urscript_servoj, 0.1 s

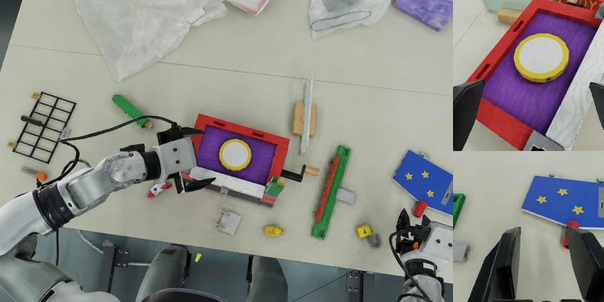R joints 26 -62 -21 -12 71 17 1, 262 -357 76, 87 -8 -48, -12 -99 -5, 35. L joints -59 77 -55 -23 -62 23 -18, 300 53 121, 41 -74 -54, -91 -40 -14, 82. Camera 141 -16 837, 24 4 -97, 17 -98 0
servoj([0.4490, -1.0834, -0.3623, -0.2018, 1.2415, 0.2942, 0.0110]) # right
rq_move(147) # right
servoj([-1.0319, 1.3397, -0.9528, -0.4069, -1.0812, 0.3995, -0.3137]) # left
rq_move(1) # left

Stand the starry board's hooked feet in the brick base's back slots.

servoj([0.3600, -1.0445, -0.3131, -0.1842, 1.2497, 0.3709, -0.1581]) # right
rq_move(148) # right
servoj([-0.8795, 1.3840, -0.9250, -0.4100, -1.0151, 0.1291, -0.2889]) # left
rq_move(0) # left
